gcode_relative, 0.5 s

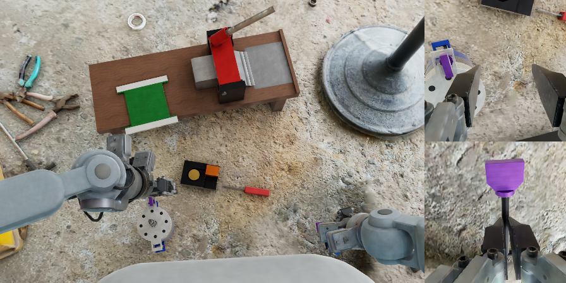R 204 -317 92, 19 3 -98, 97 15 19, 6. L 289 105 203, 5 -31 -95, 0 -95 31, 45. Camera 104 7 1197, 29 -2 -96, -5 -100 0

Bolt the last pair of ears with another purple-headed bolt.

T1 G91 G1 X28.3 Y46.3 Z23.1 A6.1 B-3.9 C-1.6 S0.0
T2 G91 G1 X3.0 Y-18.2 Z12.6 A-5.6 B-9.0 C-0.7 S45.5
